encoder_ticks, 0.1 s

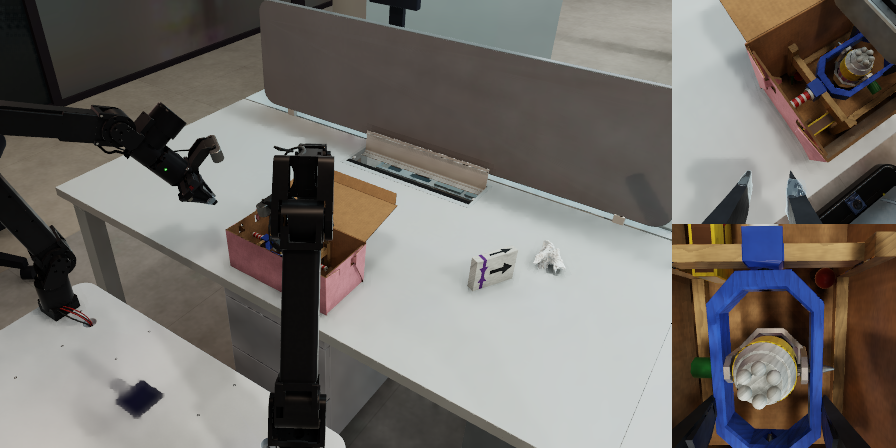R joints 34 123 100 -56 -14 -54, 357 -14 63, 1 30 -95, 100 -2 1, 60. L joints -19 70 50 -31 10 13, 303 170 153, 52 -37 -77, -58 -81 0, 21. Camera -411 -663 833, 67 48 -57, 58 -81 0
2429,3448,3189,1414,1893,1435,60,1835,2848,2613,1699,2165,2199,21

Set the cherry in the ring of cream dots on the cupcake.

2431,3452,3186,1416,1899,1435,56,1835,2848,2613,1699,2165,2199,22
